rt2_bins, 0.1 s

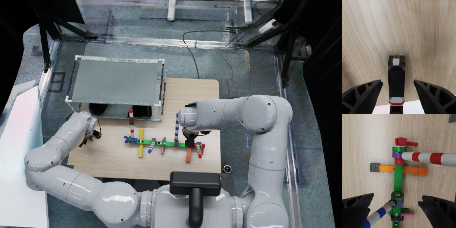R 336 -9 168, 0 -1 -100, -100 1 0, 64. L 350 517 45, 5 26 -96, -98 21 1, 42. Camera -23 53 1304, 38 2 -92, 5 -100 0

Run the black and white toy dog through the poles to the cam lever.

0 128 128 128 128 128 128 43 128 129 126 128 128 128 120
